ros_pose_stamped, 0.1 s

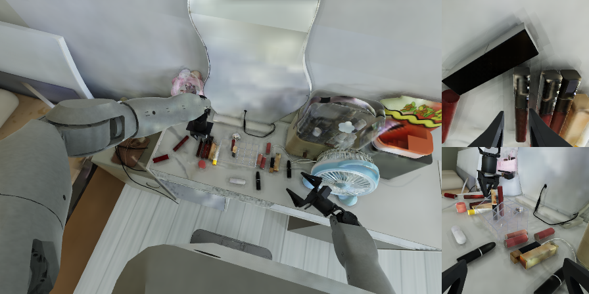R 429 -158 95, 49 87 -6, 87 -49 0, 89. L 539 275 36, -18 1 -98, 3 -100 -1, 24. Base. Head 15 66. Camera 142 72 931, 39 10 -92, 26 -96 0
right_pose: {position: {x: 0.4294, y: -0.1575, z: 0.0947}, orientation: {x: -0.627, y: -0.368, z: -0.593, w: 0.345}}
right_gripper: {position: 0.0888}
left_pose: {position: {x: 0.5387, y: 0.2750, z: 0.0359}, orientation: {x: -0.996, y: -0.014, z: 0.090, w: 0.004}}
left_gripper: {position: 0.0235}
base: {forward: 0.0000, left: 0.0000, turn_left: 0.000}
head: {pan: 0.266, tilt: 1.153}

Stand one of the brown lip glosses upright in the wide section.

right_pose: {position: {x: 0.4285, y: -0.1566, z: 0.0965}, orientation: {x: -0.628, y: -0.368, z: -0.593, w: 0.344}}
right_gripper: {position: 0.0891}
left_pose: {position: {x: 0.5407, y: 0.2761, z: 0.0344}, orientation: {x: -0.996, y: -0.016, z: 0.090, w: 0.005}}
left_gripper: {position: 0.0228}
base: {forward: -0.0001, left: 0.0000, turn_left: 0.000}
